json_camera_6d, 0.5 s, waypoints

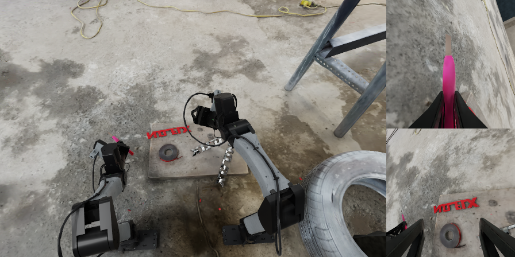R 29 -55 873, -49 -24 84, 83 16 53, 65. L -324 70 980, -20 -48 85, 44 -82 -36, 13. Camera 949, 1 -53 -85
{"right": {"position": [0.029, -0.055, 0.873], "rotation": [0.258, -0.958, -0.122, 0.833, 0.157, 0.531], "gripper": 0.065}, "left": {"position": [-0.324, 0.070, 0.980], "rotation": [-0.877, -0.298, -0.378, 0.436, -0.824, -0.363], "gripper": 0.013}}

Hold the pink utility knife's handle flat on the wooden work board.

{"right": {"position": [-0.041, -0.063, 0.899], "rotation": [0.326, -0.945, 0.019, 0.632, 0.233, 0.739], "gripper": 0.050}, "left": {"position": [-0.290, 0.045, 0.975], "rotation": [-0.970, -0.149, -0.191, 0.236, -0.754, -0.612], "gripper": 0.006}}
